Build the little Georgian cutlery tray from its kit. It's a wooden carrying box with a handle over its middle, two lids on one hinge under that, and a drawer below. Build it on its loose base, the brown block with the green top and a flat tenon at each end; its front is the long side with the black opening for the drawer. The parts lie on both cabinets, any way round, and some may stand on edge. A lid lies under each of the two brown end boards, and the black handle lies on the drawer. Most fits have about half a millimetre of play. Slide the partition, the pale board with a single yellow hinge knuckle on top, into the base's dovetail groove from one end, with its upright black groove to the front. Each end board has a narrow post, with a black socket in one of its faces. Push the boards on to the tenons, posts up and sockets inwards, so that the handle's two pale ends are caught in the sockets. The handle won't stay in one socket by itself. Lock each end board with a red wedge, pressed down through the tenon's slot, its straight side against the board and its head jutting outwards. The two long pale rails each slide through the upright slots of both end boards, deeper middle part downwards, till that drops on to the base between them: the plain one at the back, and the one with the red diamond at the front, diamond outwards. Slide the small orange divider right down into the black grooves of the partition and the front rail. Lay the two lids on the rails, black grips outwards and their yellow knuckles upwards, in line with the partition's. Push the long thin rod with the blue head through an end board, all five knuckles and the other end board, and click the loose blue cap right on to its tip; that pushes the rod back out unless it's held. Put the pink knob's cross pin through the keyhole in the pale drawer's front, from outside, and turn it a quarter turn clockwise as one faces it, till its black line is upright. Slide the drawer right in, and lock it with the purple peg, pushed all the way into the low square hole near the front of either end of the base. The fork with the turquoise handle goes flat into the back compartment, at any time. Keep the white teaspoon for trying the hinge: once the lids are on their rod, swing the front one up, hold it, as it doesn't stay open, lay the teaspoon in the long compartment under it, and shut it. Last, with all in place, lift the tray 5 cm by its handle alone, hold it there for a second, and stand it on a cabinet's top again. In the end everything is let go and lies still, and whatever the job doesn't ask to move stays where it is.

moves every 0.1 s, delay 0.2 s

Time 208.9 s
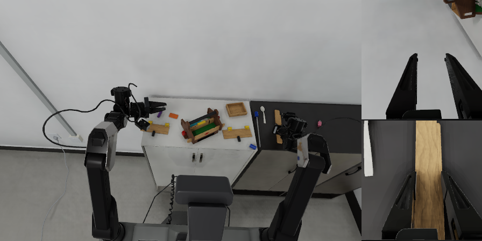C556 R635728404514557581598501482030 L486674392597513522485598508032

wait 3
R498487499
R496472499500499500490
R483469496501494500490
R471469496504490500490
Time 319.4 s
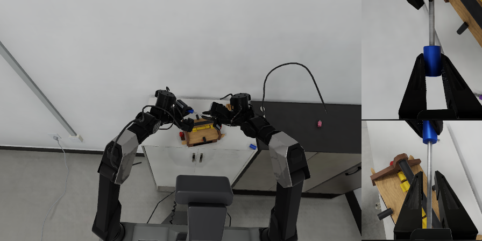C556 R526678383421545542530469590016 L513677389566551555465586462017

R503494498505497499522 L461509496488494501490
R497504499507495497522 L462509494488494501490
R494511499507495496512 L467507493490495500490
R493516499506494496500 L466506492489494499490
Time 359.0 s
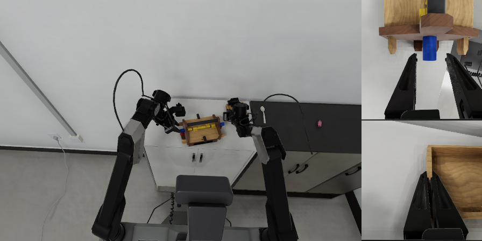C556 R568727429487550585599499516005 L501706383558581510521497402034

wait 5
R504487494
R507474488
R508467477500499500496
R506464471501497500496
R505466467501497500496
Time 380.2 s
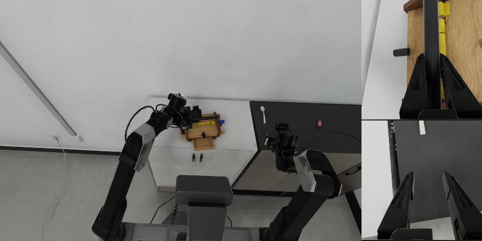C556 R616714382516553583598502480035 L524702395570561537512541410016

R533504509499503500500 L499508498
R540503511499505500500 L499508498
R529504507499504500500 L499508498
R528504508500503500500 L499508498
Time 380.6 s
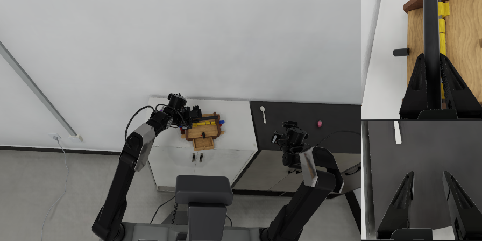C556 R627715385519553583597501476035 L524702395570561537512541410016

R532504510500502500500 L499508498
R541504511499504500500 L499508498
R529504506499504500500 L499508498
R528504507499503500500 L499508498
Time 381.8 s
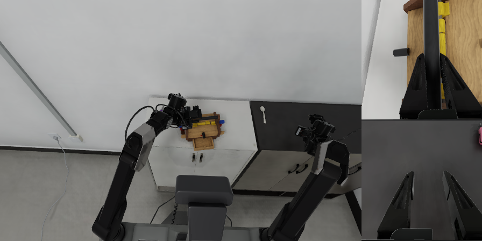C556 R661717394529554579594501465035 L524702395570561537512541410016

R532505509499503500500 L499508498
R537504510500503500500 L499508498
R528506506 L499508498
R523507505499502500500 L499508498
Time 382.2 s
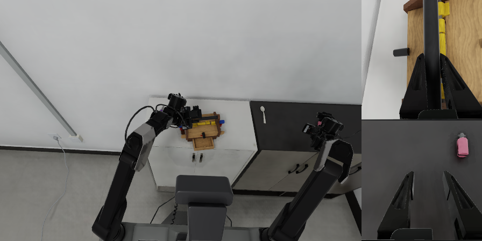C556 R672717398532554578592501461035 L524702395570561537512541410016

R520505505499502500500 L499508498
R520503505 L499508498
R518504503499502500500 L499508498
R515504503 L499508498
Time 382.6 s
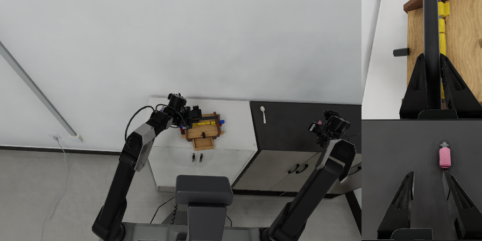C556 R681718400534555576591500459035 L524702395570561537512541410016

R511503502 L499508498
R510502502 L499508498
R510502502 L499508498
R510502502500501500500 L499508498
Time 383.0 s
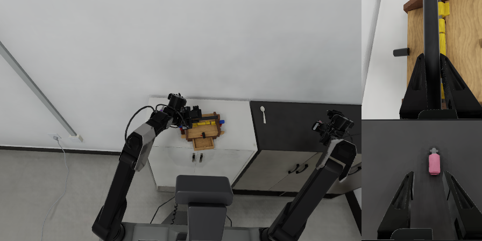C556 R685719401535555575591500458035 L524702395570561537512541410016

R510503501 L499508498
R507502500 L499508498
R504502499 L499508498
R502501499 L499508498
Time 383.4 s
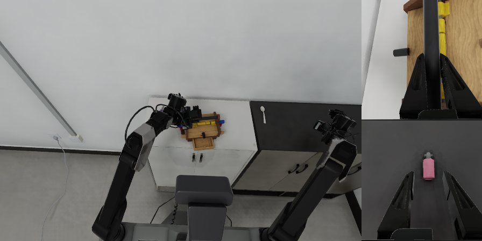C556 R688719402536555575590500457035 L524702395570561537512541410016

L499508498
L499508498
L499508498
L499508498
L499508498
L499508498
L499508498
L499508498
R502507505 L499508498
R503512509 L499508498
R502517510 L499508498
R500516509 L499508498
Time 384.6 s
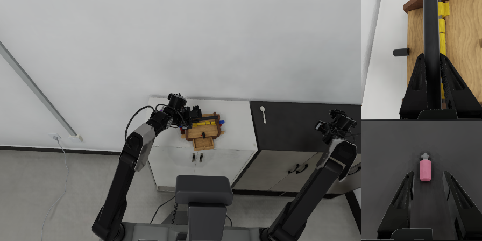C556 R690720402536555575590500457035 L524702395570561537512541410016

R500511506 L499508498
R500508505 L499508498
R499507506 L499508498
R499508506 L499508498
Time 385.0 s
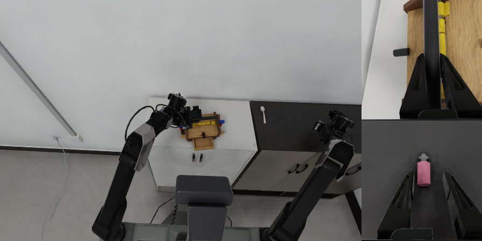C556 R691725404536555575590500457035 L524702395570561537512541410016

R499508506 L499508498
R498508507 L499508498
R498506506 L499508498
R497504504500500501464 L499508498
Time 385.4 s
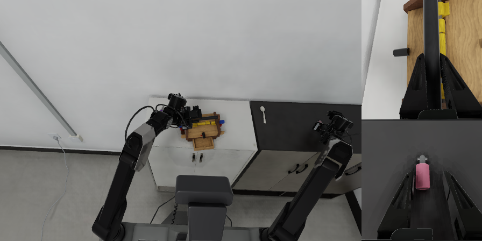C556 R693727406536555575590500456036 L524702395570561537512541410016

R496502502500500500464 L499508498
R496501502500500500478 L499508498
R496500502499500500485 L499508498
R496500502499500500485 L499508498
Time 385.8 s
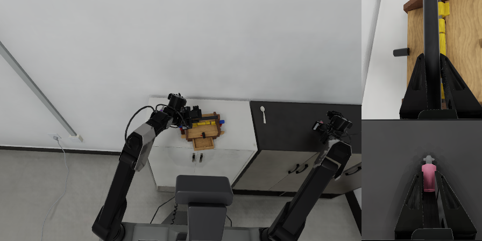C556 R693728406536555575590500456015 L524702395570561537512541410016

R497500502500500500485 L499508498
R498500501 L499508498
L499508498
L499508498
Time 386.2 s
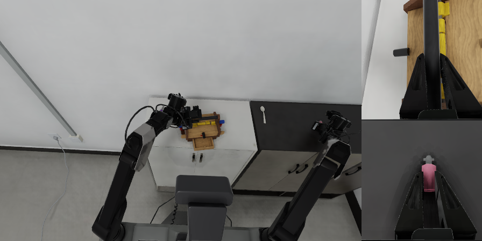C556 R692728407537555575590500456015 L524702395570561537512541410016

L499508498
L499508498
L499508498
L499508498
L499508498
R498486499 L499508498
R495473498 L499508498
R482474493501498499490 L499508498
R472478489502496498490 L499508498
R463488484501496500490 L499508498
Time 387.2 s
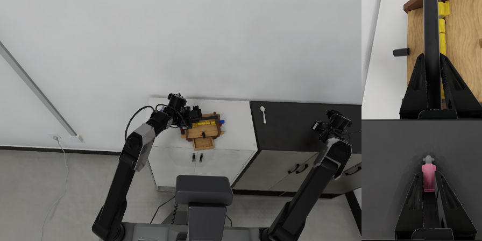C556 R690725406536557574590500456015 L524702395570561537512541410016

R474492489 L499508498
R475492489501497499490 L499508498
R471493487501497499490 L499508498
R464493484500496500490 L499508498
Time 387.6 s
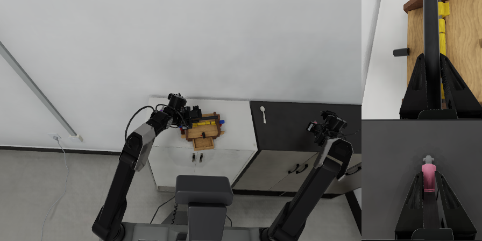C556 R679722402533556576592500460015 L524702395570561537512541410016

R474493489500497500490 L499508498
R475492489501497499490 L499508498
R471493487501497499490 L499508498
R463495484500496500490 L499508498
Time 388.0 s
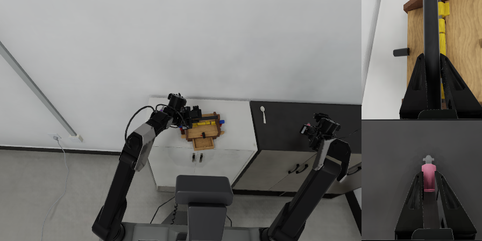C556 R668721397530556577593500464015 L524702395570561537512541410016

R474493490501497500490 L499508498
R475492489502497500490 L499508498
R471494486501497500490 L499508498
R463496484500496500490 L499508498
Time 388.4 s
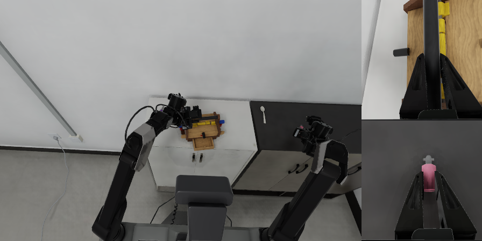C556 R657720393527555579595500467015 L524702395570561537512541410016

R474494490501497499490 L499508498
R475494490501497499490 L499508498
R471495487501497500490 L499508498
R463496484501496500490 L498508498
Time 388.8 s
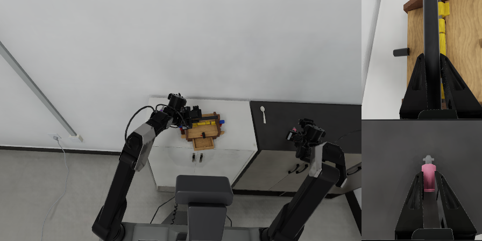C556 R646719389524555580596500471015 L524702395570561537512541410016

R474495489501497500490 L499508498
R473496490501496500490 L499508498
R470497488501496500490 L499508498
R462498485500496500490 L499508498
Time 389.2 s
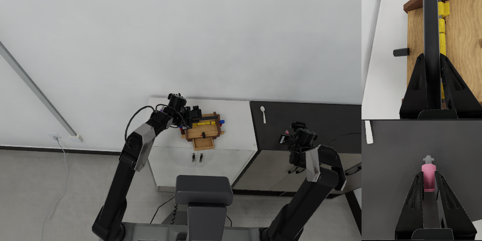C556 R635718384521555581597500475015 L524702395570561537512541410016

R473497490500497500490 L499508498
R473496491501496500490 L499508498
R470498488501496500490 L499508498
R462500485501495500490 L499508498
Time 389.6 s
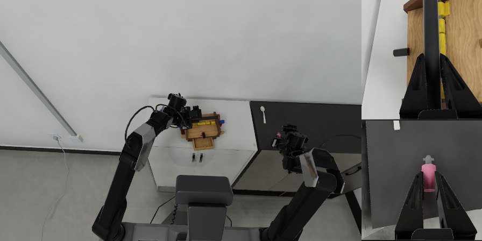C556 R624718380518555582598500479015 L524702395570561537512541410016

R472499490501497500490 L499508498
R472499491500496500490 L499508498
R469499489500496500490 L499508498
R462500487501495500490 L499508498
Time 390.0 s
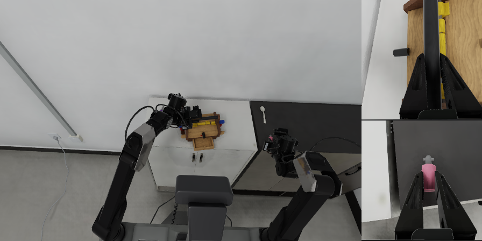C556 R613718376514554583598500483015 L524702395570561537512541410016

R472500491501496500490 L499508498
R472501491500496500490 L499508498
R469501489500496500490 L499508498
R460502487501494500490 L499508498
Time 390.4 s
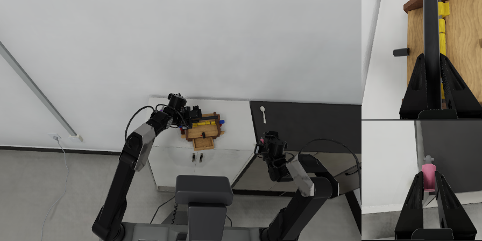C556 R602719373511554583599500487015 L524702395570561537512541410016

R472501491501496500490 L499508498
R472503491500496500490 L499508498
R469505490500496500490 L499508498
R460506488499494500490 L499508498
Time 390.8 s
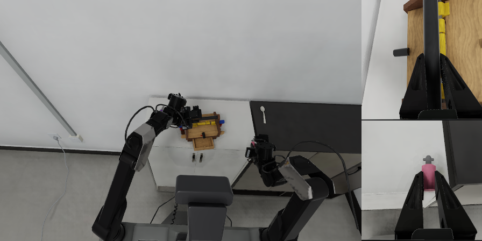C556 R590719370507553584600500491015 L524702395570561537512541410016

R472506491499496500490 L499508498
R471505492499496500490 L499508498
R468505491500496499490 L499508498
R460506489500494499490 L499508498
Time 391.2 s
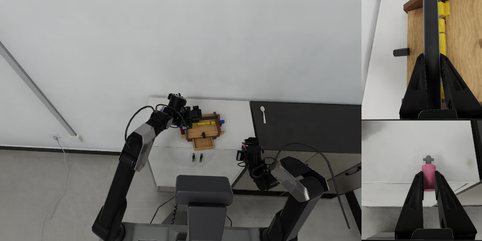C556 R579720366504553585600501495015 L524702395570561537512541410016

R471505492499495500490 L499508498
R471505493499496500490 L499508498
R468505492500496500490 L499508498
R460506489500494500490 L499508498
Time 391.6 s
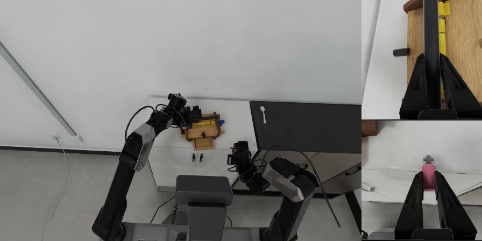C556 R567722363500554584600500499015 L524702395570561537512541410016

R471506492500496500490 L499508498
R471505492500496500490 L499508498
R468506491500496500490 L499508498
R461507489500495499490 L499508498
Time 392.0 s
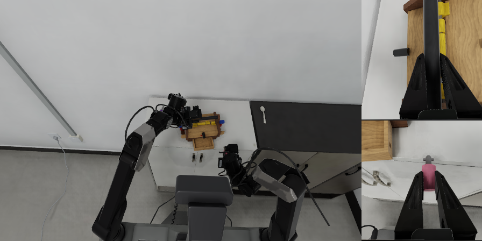C556 R556723360496553585600501504015 L524702395570561537512541410016

R472506492499496499490 L499508498
R473506492499496499490 L499508498
R475504493500497500490 L499508498
R473504493500496500490 L499508498
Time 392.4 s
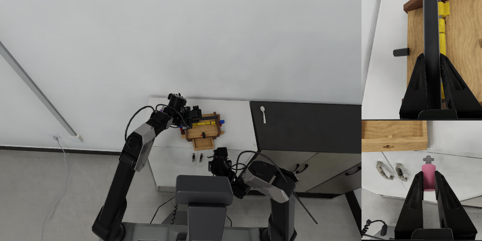C556 R544725357493553584600500508015 L524702395570561537512541410016

R478505494500497500490 L499508498
R482504495 L499508498
R486504496500498499490 L499508498
R491502502 L499508498
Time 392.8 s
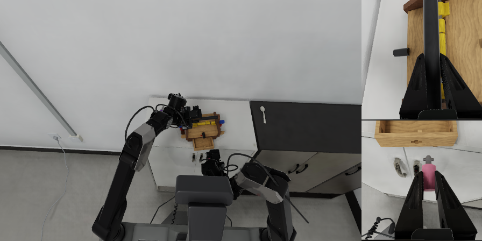C556 R536726355490553584599501511015 L524702395570561537512541410016

R497500506 L499508498
R499499509 L499508498
R500499509 L499508498
R501500510 L499508498
